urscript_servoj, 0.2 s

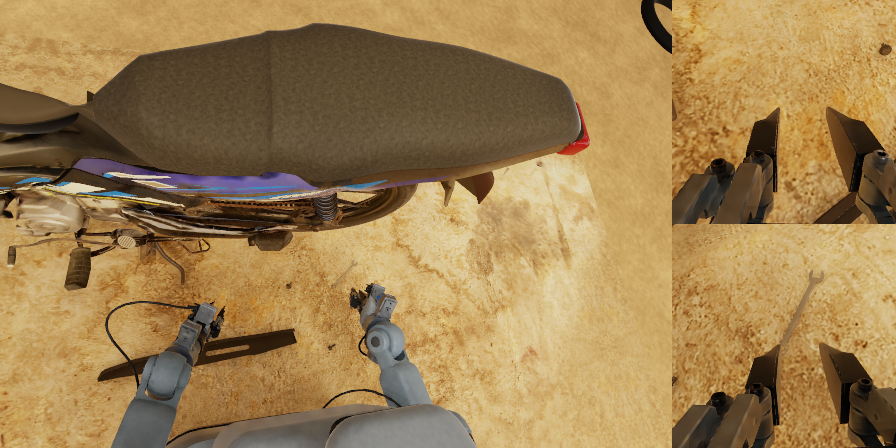R joints -88 65 28 109 53 -34 32, 382 -340 148, 59 -13 -80, -32 -94 -8, 27. L joints 88 -67 -15 -107 -14 29 12, 360 91 148, 59 -44 -67, -47 -87 15, 31. Camera 156 205 1407, 32 -35 -88, -12 -94 33
servoj([-1.5397, 1.1326, 0.4907, 1.8954, 0.9251, -0.5933, 0.5671]) # right
rq_move(187) # right
servoj([1.5307, -1.1684, -0.2691, -1.8619, -0.2500, 0.5143, 0.2052]) # left
rq_move(178) # left

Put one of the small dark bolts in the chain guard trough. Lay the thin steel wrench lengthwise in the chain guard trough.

servoj([-1.4865, 1.1271, 0.4552, 1.8653, 0.9854, -0.5915, 0.6520]) # right
rq_move(189) # right
servoj([1.4752, -1.1788, -0.2229, -1.8283, -0.2464, 0.5450, 0.2019]) # left
rq_move(180) # left
